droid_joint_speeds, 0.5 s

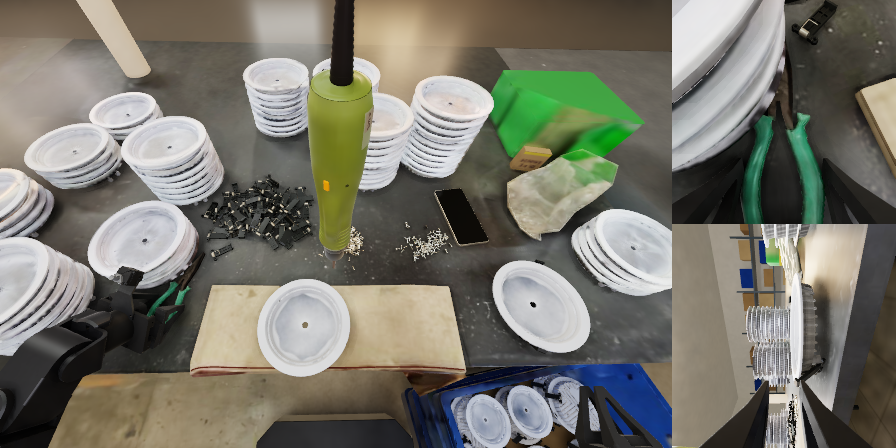R joints 33 22 -21 -111 -120 5 8, 295 -401 58, 100 -4 -1, -1 0 -100, 23. L joints 11 -42 -6 92 44 -13 -60, 462 353 13, 59 -22 -78, -35 -94 0, 61. Camera 325 26 534, 53 -3 -85, -2 -100 2

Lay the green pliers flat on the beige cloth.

[0.00, 0.00, 0.00, 0.00, 0.00, 0.00, 0.00, 0.76, -0.18, -0.11, 0.06, 0.40, -0.02, -0.04, -0.03, 0.79]
